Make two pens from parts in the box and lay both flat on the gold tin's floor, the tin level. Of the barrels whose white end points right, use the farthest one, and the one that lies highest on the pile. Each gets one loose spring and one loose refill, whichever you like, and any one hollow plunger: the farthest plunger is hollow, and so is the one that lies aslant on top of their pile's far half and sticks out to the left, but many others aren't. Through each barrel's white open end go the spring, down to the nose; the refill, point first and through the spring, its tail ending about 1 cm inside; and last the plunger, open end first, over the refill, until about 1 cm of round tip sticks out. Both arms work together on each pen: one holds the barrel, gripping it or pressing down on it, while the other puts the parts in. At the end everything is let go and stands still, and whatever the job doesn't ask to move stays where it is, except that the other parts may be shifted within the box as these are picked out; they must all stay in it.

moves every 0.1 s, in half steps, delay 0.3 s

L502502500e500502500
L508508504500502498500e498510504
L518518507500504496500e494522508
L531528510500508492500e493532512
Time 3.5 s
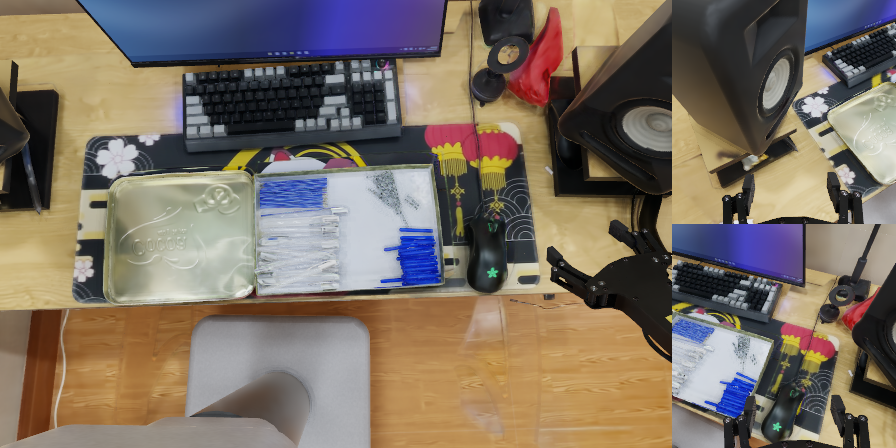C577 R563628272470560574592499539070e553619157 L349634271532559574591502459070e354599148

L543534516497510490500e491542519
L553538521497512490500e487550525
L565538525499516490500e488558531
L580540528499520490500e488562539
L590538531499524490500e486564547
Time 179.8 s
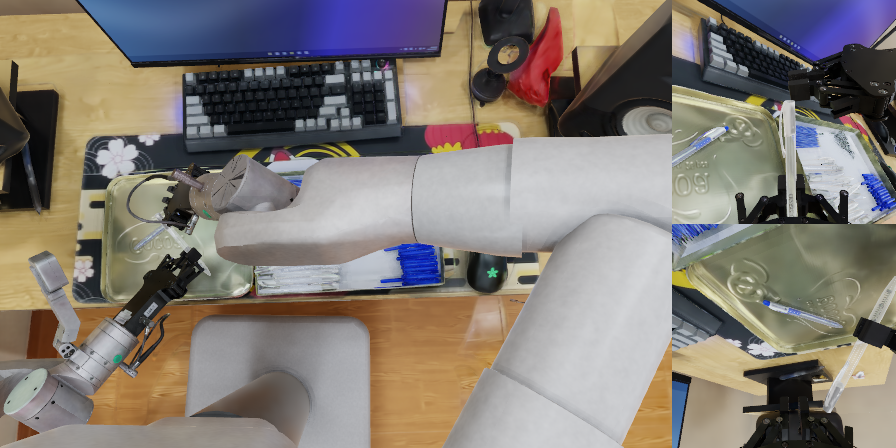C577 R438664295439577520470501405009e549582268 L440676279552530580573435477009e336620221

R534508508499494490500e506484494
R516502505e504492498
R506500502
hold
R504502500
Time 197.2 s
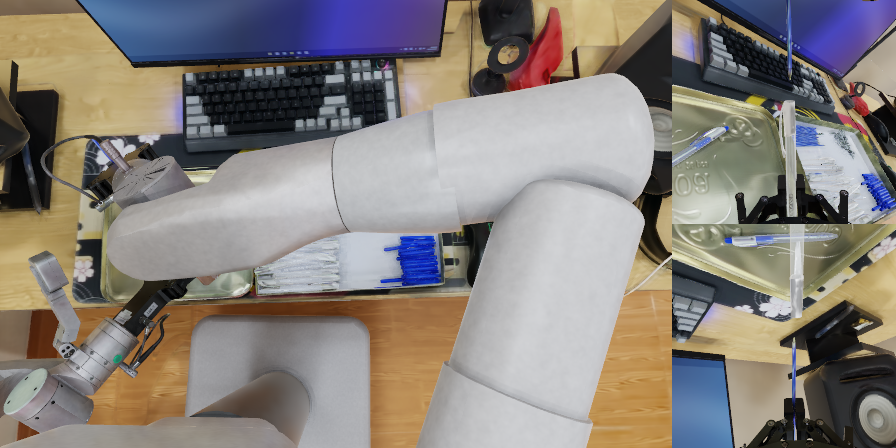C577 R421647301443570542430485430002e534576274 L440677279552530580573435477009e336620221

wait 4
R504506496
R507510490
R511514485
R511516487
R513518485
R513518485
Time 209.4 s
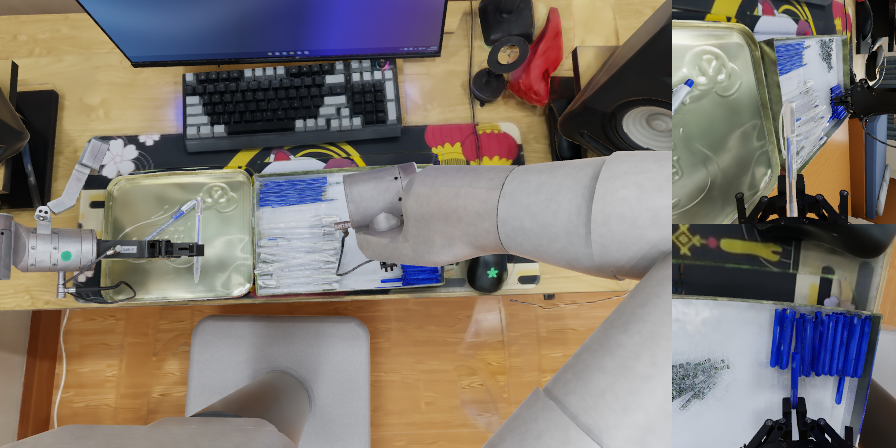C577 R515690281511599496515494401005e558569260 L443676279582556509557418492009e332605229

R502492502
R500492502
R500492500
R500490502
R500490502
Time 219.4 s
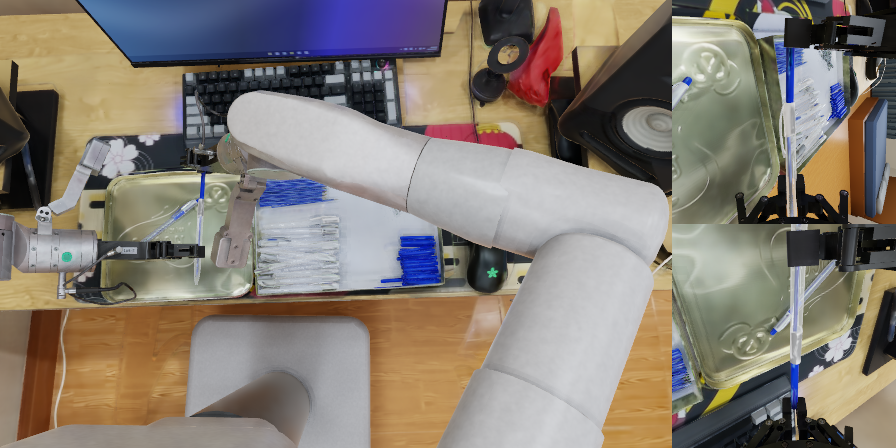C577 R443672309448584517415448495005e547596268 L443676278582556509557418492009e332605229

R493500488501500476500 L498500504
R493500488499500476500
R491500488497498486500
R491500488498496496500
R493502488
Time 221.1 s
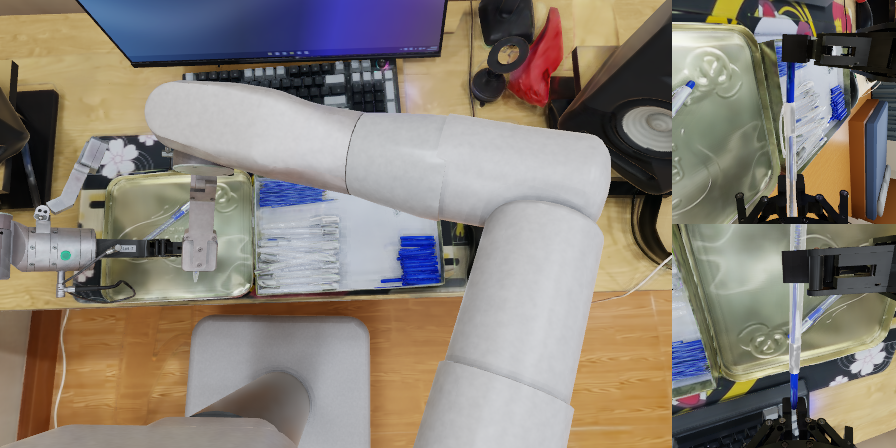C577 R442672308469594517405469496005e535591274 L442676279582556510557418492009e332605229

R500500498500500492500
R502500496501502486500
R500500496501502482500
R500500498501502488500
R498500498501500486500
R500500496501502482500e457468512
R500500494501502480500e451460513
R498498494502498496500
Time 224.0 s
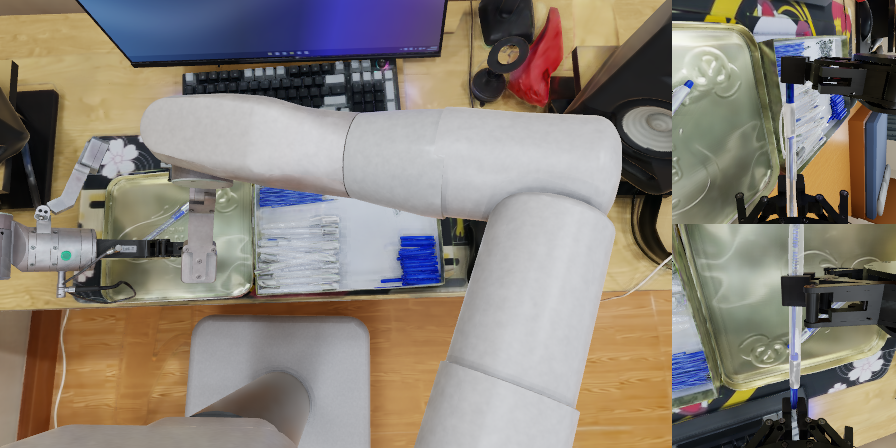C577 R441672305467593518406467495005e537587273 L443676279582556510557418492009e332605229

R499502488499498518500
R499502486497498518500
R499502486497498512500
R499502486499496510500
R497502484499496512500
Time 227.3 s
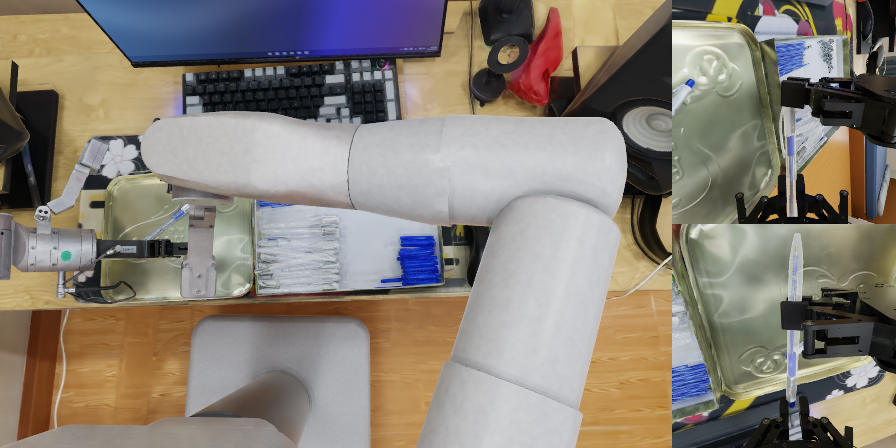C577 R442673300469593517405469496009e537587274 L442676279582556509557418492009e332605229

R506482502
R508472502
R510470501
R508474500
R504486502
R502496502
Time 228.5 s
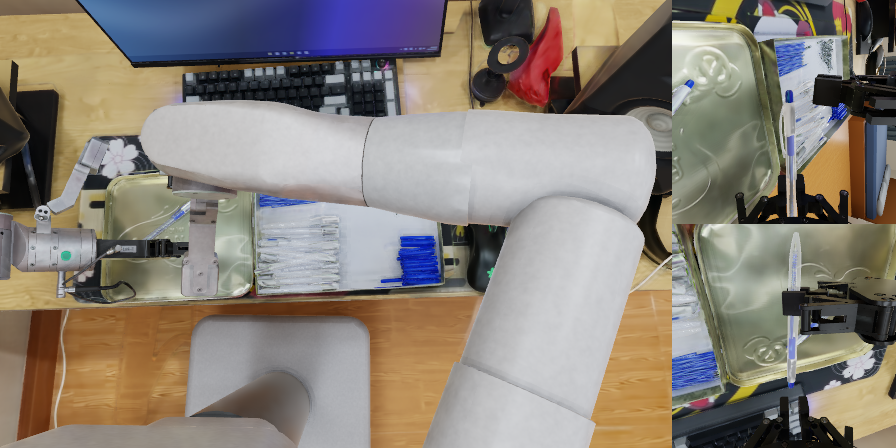C577 R444667300469593517405469495009e540584272 L443676278582557508557418491009e332605229

R530490500 L494504502500508508492
R530490502 L494504504500508508492
R520492501 L496502504500504506492
R520492501 L496502504500504506492
R524492499 L496504500500506508492
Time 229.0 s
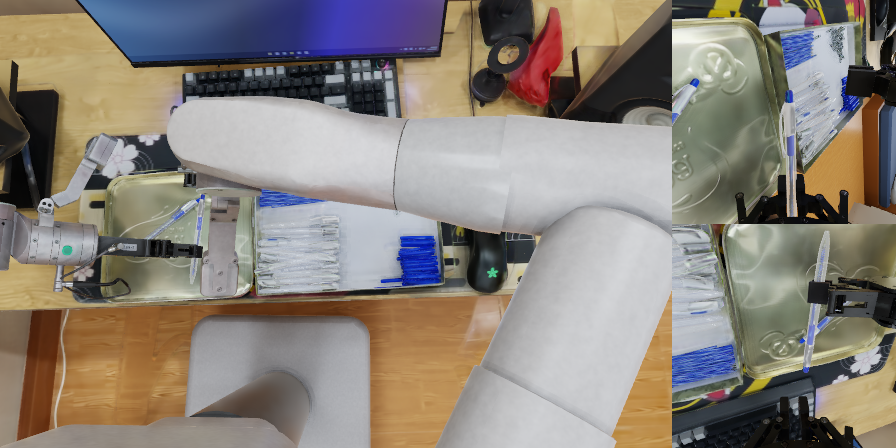C577 R451664300469593517405469495009e546582269 L441678278578563503563423488009e333605231

R530490502 L496504502501508510492
R530490500 L494504502501508510492
R530490500 L494504504500508508492
R530490500 L494506504500506508492
R520492501 L496504502500504506492
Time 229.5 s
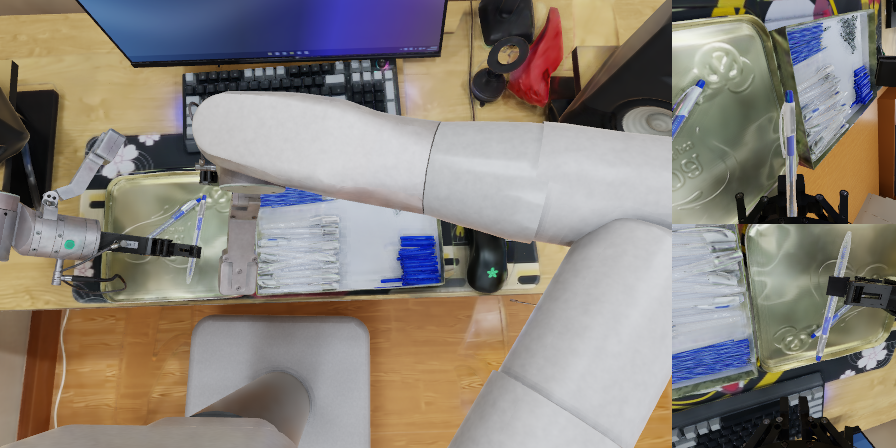C577 R457662300469593517405469495009e551581266 L440679278573568499567428484009e334605233

R520492501 L496504500500506506492
R524490499 L494506500500506508492
R530490500 L494506502501506510492
R530490500 L496506500501508510492
R530490500 L496504500502508508492
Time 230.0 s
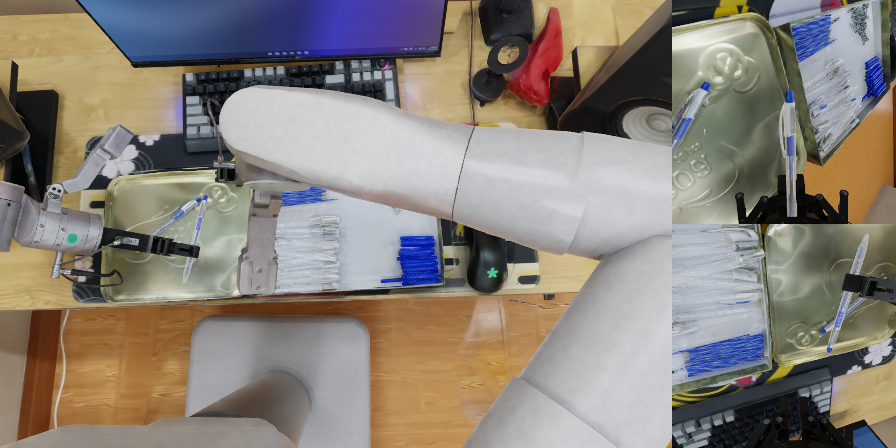C577 R463660300469593517405469495009e556579263 L439680279569573497571432480009e335605236

R530488502 L494506500500508508492
R520492501 L494506500500506506492
R520492501 L496504502500506506492
R524492499 L494506500503506510492
R530490500 L494506502503508510492
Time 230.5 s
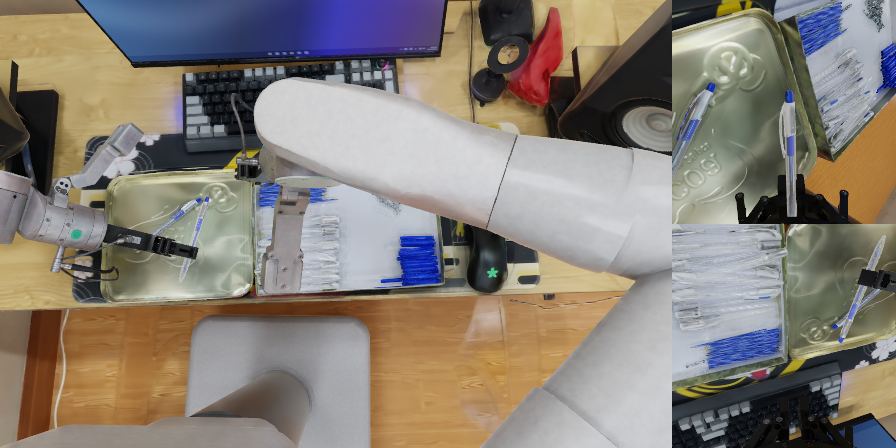C577 R469658300469593517405469495009e561578259 L438681279564577493574437476009e337605239

R530490500 L496504498500508508492
R528490502 L494506502502508508492
R528488502 L494506502503508510492
R520492501 L494504500500506508492
R510496499 L492508500503512514492
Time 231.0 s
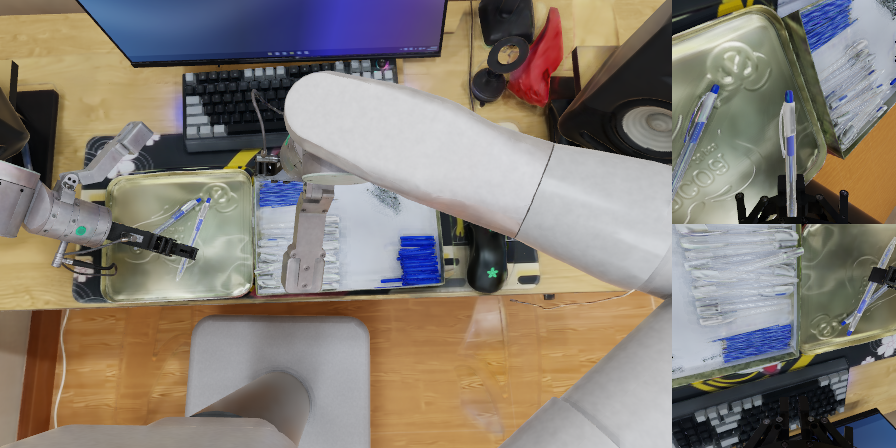C577 R476655300469593517405469495009e566578254 L437682279557581491576443470009e339604242

L484516503507518522492
L486516503509522524492
L484516505509524526492
L484516505511524525492
L486514505513524525492
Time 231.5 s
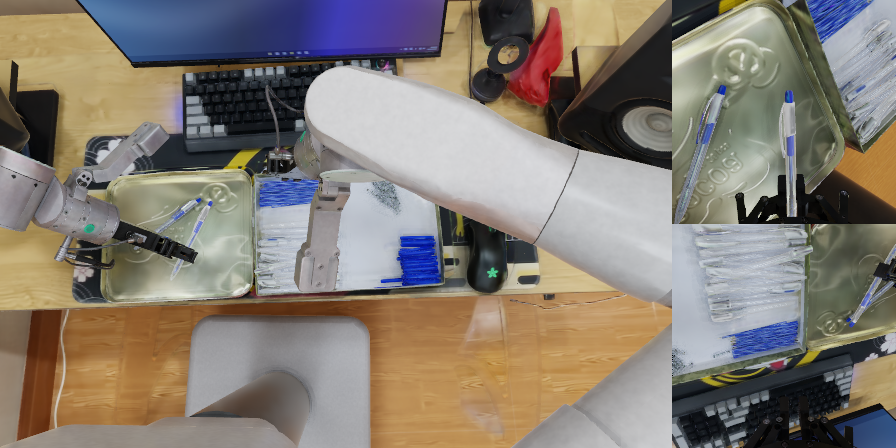C577 R479654300469593517405469496009e568577252 L434685279543589488579456458009e342604247

L484516503513524523492e526472537
L486514501513524523492e528466539
L482514505515524525492
L486514503517526523492
L486516501517526521492
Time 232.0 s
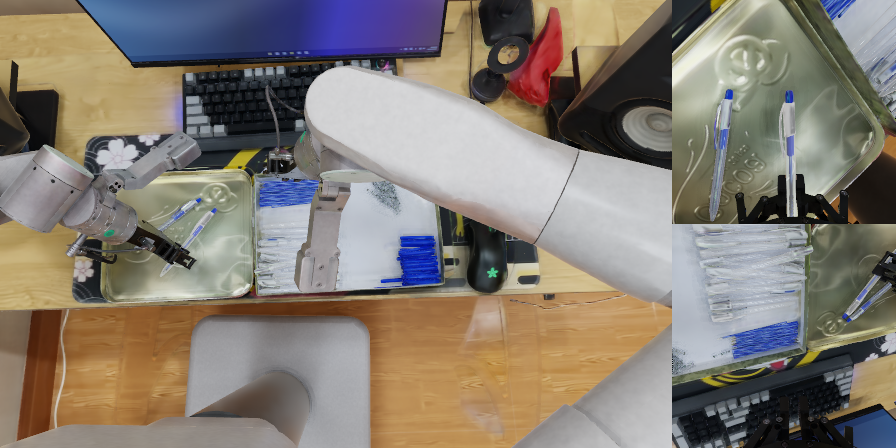C577 R479654300469593517405469496009e568577252 L429689280521598492576479439009e348601255

L484516499517526521492e527478527
L490520499511516511492e523478523
L496522502504506504492
L496520502
L498518500
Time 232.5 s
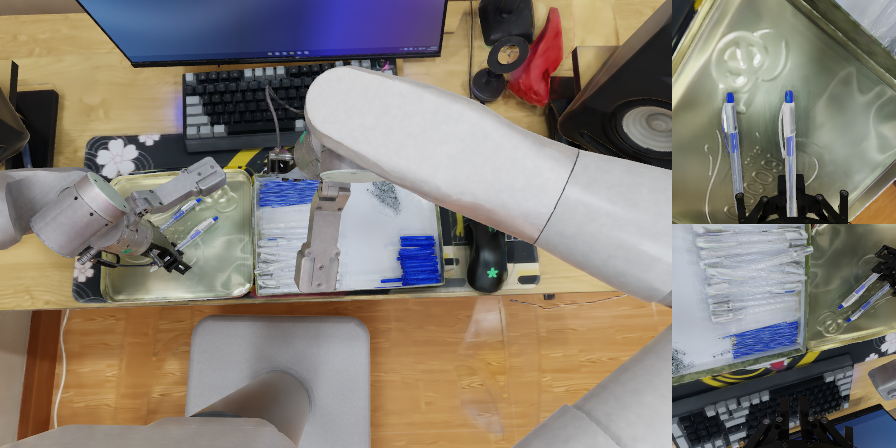C577 R479654300469593517405469496009e568577252 L427693281505600503565499424009e354598261

L498510498e508492508
L496504500e506490508
L494504500498500502514
L494504500
L496504500
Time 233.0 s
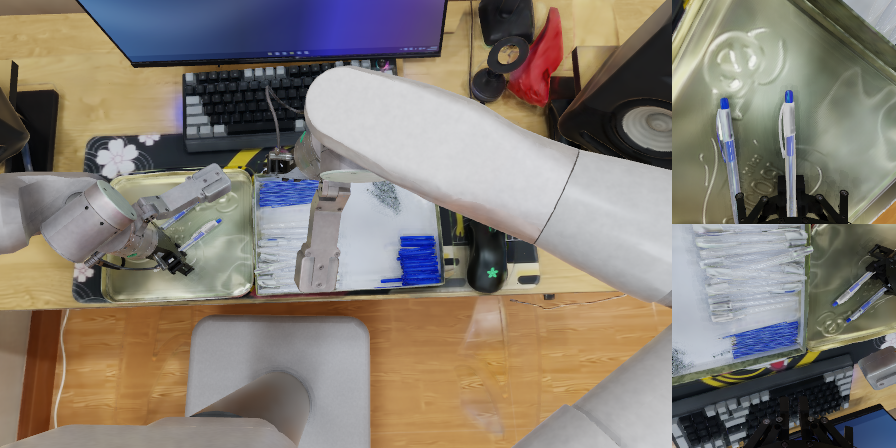C577 R479654300469593517405469496009e568577252 L427696281504600504564500423009e355596262

L500500500500500500495
L500500500500500500491
L498500500500500500493
hold
hold
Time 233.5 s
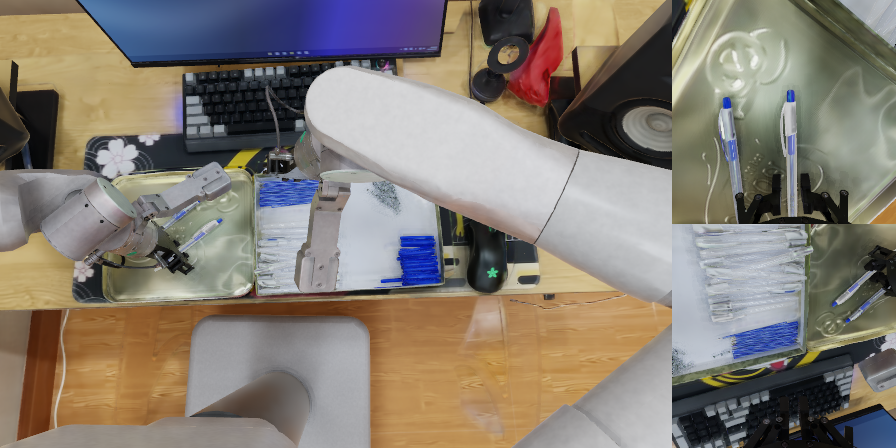C577 R479654300469593517405469496009e568577252 L427696282505600504564500423014e356596263

hold
L498494500
L498488500
L498478500
L500472502e502466504
L500468504e504460506
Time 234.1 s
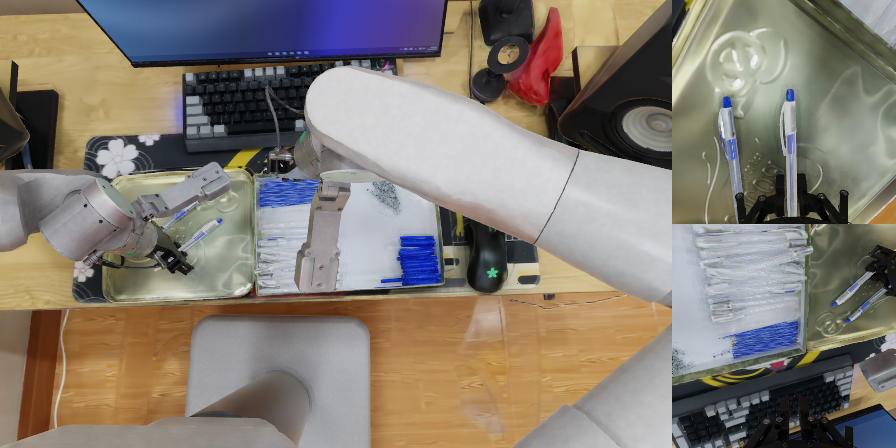C577 R479654300469593517405469496009e568577252 L427695281505600504564500423012e356595263

L498478504
L500478502
L500474498
L498468502
L498468504e504460502
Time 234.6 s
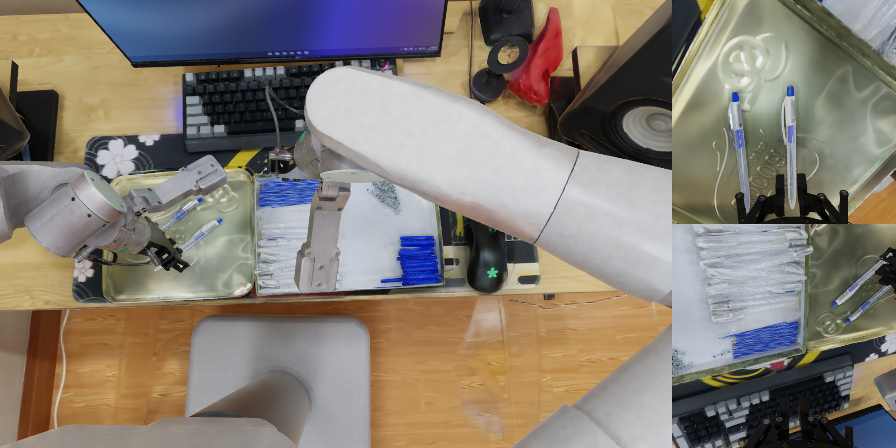C577 R479654300469593517405469496009e568577252 L427689282505600504564500423012e356589263

L498468504e506454502
L498470504
L500482502
L500494500
hold
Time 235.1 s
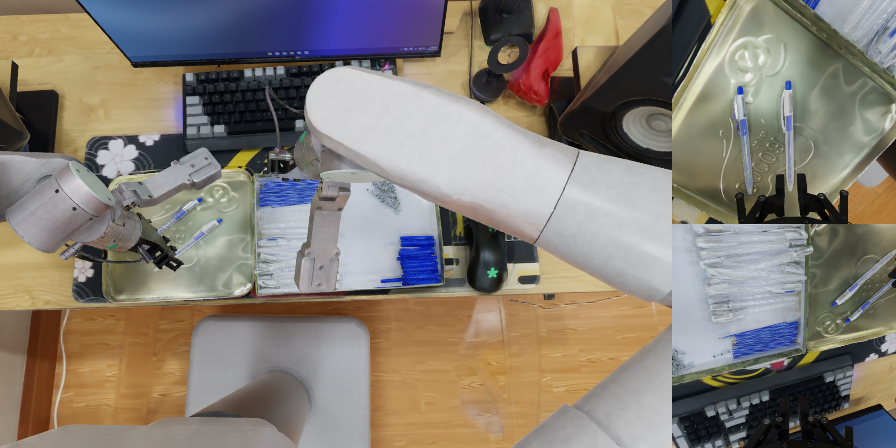C577 R479654300469593517405469496009e568577252 L427682282505600504565500424012e356582263

hold
hold
hold
hold
hold
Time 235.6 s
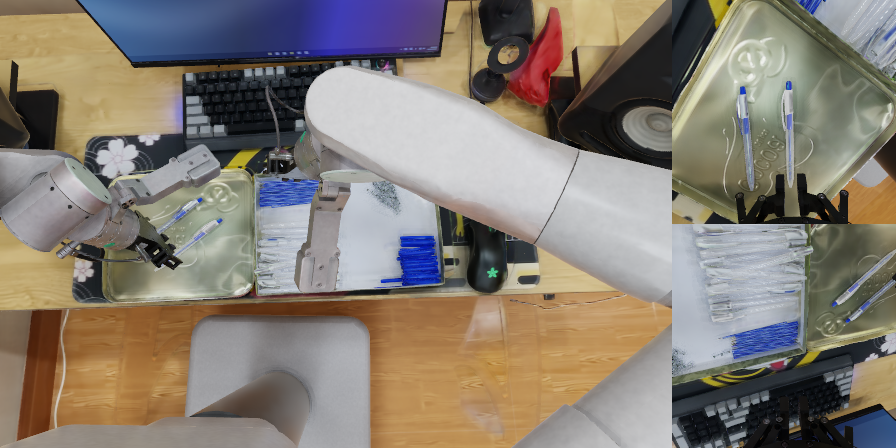C577 R479654300469593517405469496009e568577252 L427681282505600504564500423012e356581262

hold
hold
hold
hold
hold
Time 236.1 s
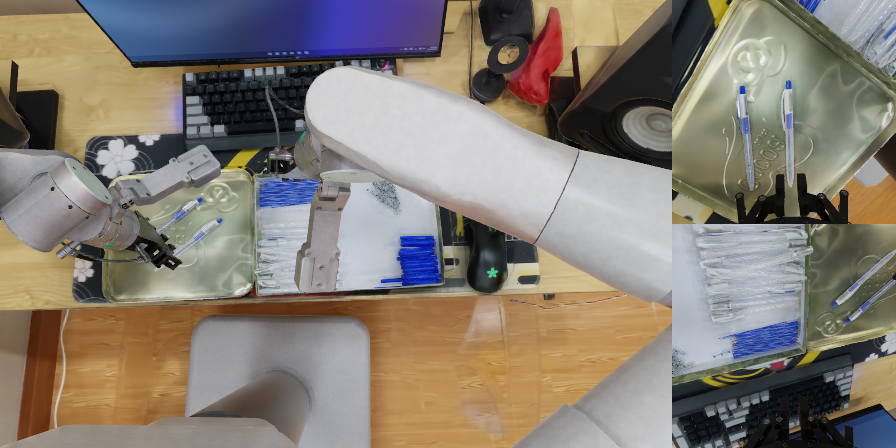C577 R479654300469593517405469496009e568577252 L427681282504600504564500423012e356581263

hold
hold
hold
hold
hold
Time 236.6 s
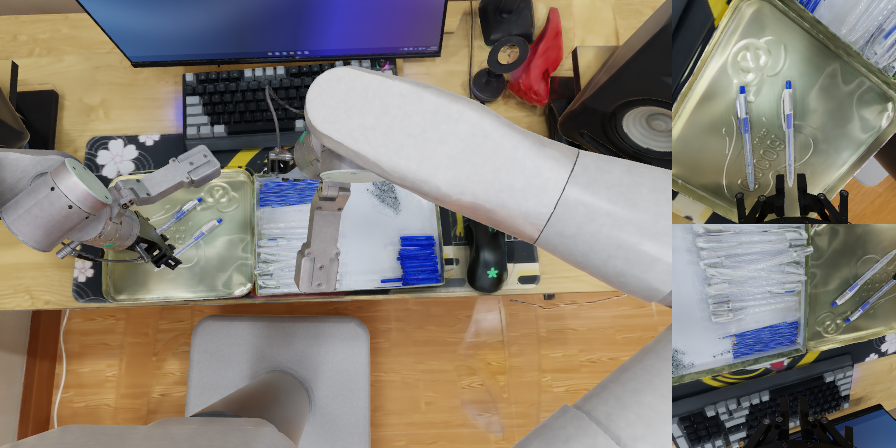C577 R479654300469593517405469496009e568577252 L427681282504600504564500423012e356581263

done
